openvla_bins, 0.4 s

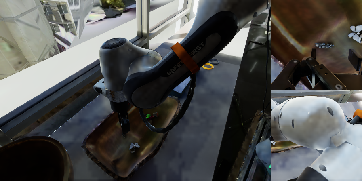R -49 141 591, 2 76 65, 26 62 -74, 63. Camera 574, -4 -75 -66

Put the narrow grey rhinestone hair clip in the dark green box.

128 128 128 129 128 128 180
